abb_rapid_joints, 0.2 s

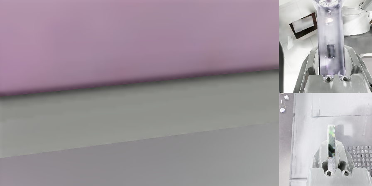R joints -27 -27 37 -13 3 43 57, 234 6 51, 4 70 -71, 100 -7 -2, 10. L joints 71 11 9 -17 7 -13 -33, 13 163 -31, 60 -25 -76, -37 -93 1, 38. Camera 636 -47 394, -82 19 -54, 23 97 0
T_ROB_R: MoveAbsJ [-27.1,-27.2,36.6,-12.6,2.9,42.5,56.7], vmax, fine, tool0;
T_ROB_R: g_MoveTo 9.9;
T_ROB_L: MoveAbsJ [71.4,10.5,9.0,-16.8,7.1,-13.5,-32.7], vmax, fine, tool0;
T_ROB_L: g_MoveTo 37.7;

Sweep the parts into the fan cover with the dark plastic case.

T_ROB_R: MoveAbsJ [-27.4,-27.3,36.4,-12.4,3.2,42.1,57.0], vmax, fine, tool0;
T_ROB_R: g_MoveTo 0.0;
T_ROB_L: MoveAbsJ [71.3,9.3,9.0,-18.0,8.5,-13.3,-33.6], vmax, fine, tool0;
T_ROB_L: g_MoveTo 0.0;
